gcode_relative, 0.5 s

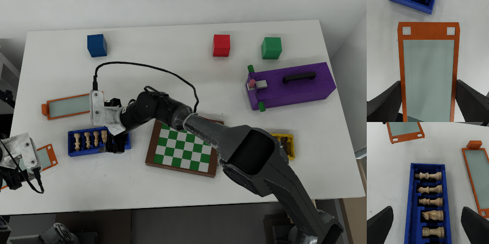R 283 210 71, -2 69 -72, 99 9 5, 83. L 205 409 63, 8 -15 -99, -92 -39 -2, 63. Camera 0 -1 853, 37 -1 -93, -3 -100 0

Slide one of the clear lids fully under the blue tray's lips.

T1 G91 G1 X4.3 Y1.3 Z-25.6 A-3.2 B1.2 C0.6 S83.4
T2 G91 G1 X0.0 Y0.0 Z0.0 A0.1 B0.0 C-0.1 S22.9
